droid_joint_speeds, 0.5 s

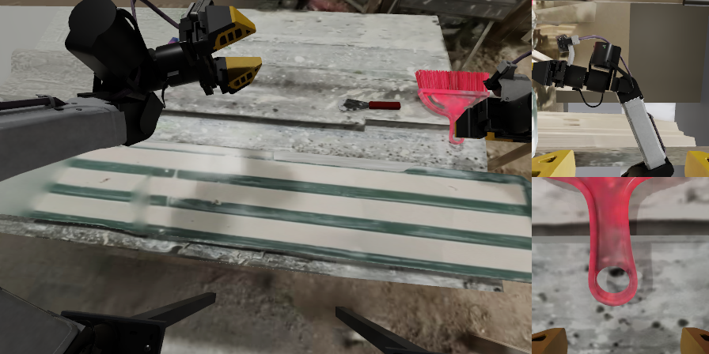R joints -13 124 102 -56 -3 -10, 456 -405 66, 21 1 -98, -4 -100 -2, 52. L joints -13 115 72 53 62 -102, 455 58 263, 26 -96 7, 2 8 100, 49. Camera 150 -3 513, 37 7 -93, 9 -100 -5

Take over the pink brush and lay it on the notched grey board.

[0.00, 0.01, 0.12, -0.12, 0.00, 0.00, 0.45, 0.00, 0.00, 0.00, 0.00, 0.00, 0.00, 0.47]
